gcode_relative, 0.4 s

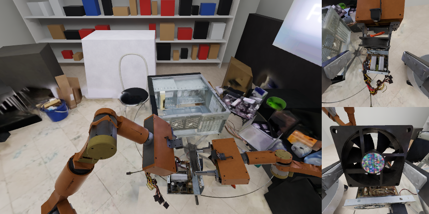R 674 -139 158, 7 97 -24, 100 -7 -1, 80. L 657 -65 236, 14 -66 -74, -99 -5 -13, 84. Base. Camera 402 -1 659, 76 0 -64, 0 -100 0

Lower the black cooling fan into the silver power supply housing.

T1 G91 G1 X-13.9 Y-0.3 Z-10.6 A5.3 B-0.4 C1.6 S74.3
T2 G91 G1 X-3.1 Y-15.8 Z-17.6 A0.1 B0.1 C-0.4 S83.9
M100 (base) 0.0 0.0 -0.1
